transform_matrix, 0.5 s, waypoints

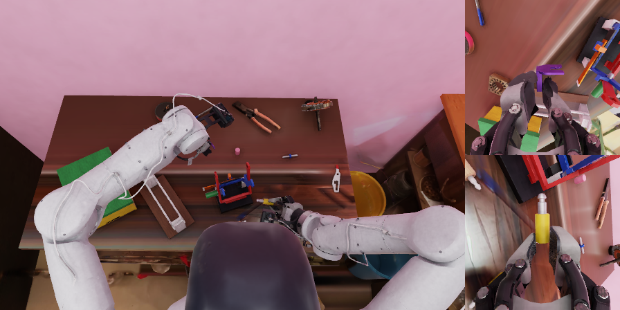R 403 -137 102, 59 53 -61, 78 -15 61, 16. L 557 88 220, 33 -12 -93, -77 -61 -19, 6. Camera 78 14 1111, 45 -2 -90, -1 -100 1
right matrix: -0.232 0.777 0.585 0.403 0.832 -0.153 0.533 -0.137 0.504 0.610 -0.611 0.102; gripper: 0.016
left matrix: 0.546 -0.769 0.333 0.557 -0.783 -0.609 -0.122 0.088 0.297 -0.195 -0.935 0.220; gripper: 0.006

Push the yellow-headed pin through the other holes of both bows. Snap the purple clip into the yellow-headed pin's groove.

right matrix: -0.404 0.637 0.657 0.424 0.812 -0.082 0.578 -0.136 0.422 0.767 -0.484 0.111; gripper: 0.000
left matrix: 0.350 -0.865 0.361 0.518 -0.907 -0.409 -0.100 0.027 0.234 -0.292 -0.927 0.190; gripper: 0.000
